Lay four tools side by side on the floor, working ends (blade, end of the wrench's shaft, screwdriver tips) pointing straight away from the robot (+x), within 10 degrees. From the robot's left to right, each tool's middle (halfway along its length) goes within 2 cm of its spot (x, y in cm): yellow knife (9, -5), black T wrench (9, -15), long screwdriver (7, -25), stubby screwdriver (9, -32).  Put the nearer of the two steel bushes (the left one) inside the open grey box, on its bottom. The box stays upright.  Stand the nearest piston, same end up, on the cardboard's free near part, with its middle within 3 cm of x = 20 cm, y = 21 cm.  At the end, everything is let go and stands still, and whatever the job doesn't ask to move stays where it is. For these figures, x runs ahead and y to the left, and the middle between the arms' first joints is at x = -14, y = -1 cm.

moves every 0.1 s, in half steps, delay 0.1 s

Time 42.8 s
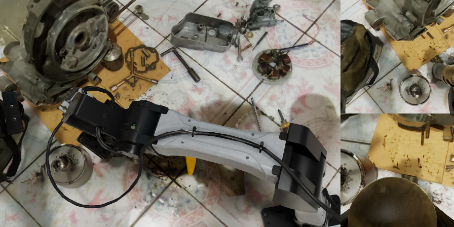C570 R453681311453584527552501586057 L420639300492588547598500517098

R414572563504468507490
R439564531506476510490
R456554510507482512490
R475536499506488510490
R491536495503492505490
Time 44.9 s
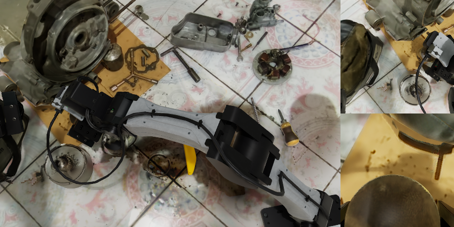C570 R442704319448582522539501592080 L420639300492588547598500517098

R501420504500504500500
R499372510501506502500
R505350547507526512500
R524362577508544515500
R564400612507570510500
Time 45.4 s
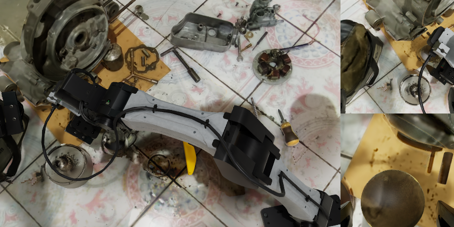C570 R446695320455586521544501590080 L420639300492588547598500517098

R583414642509588511500
R598422654511600512500
R605428658512604510500
R602430654512604510500
R599446651512604510500
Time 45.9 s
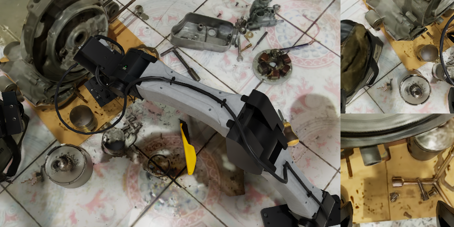C570 R465687347474586543585499553080 L420639300492588547598500517098

R586482630510592507500
R575502609509582505500
R548528572509558505500
R524542546512538508500
R517536521509522505500
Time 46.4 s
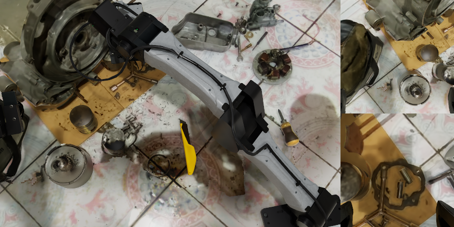C570 R477692366494586551599499513080 L420639300492588547598500517098

R520512504506514502500
R512460510511512505500
R509434513512510508500
R506424514514508508500
R506426514514508508500
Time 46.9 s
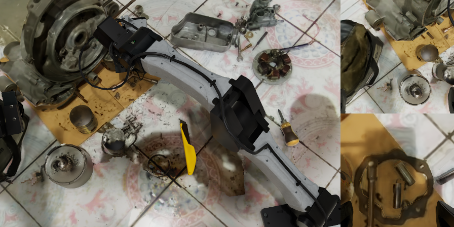C570 R479705365499587549600496509080 L420639300492588547598500517098

R506426514514508508500
R506428514514508508500
R505438512512506508500
R506462508507504504500
R505490504
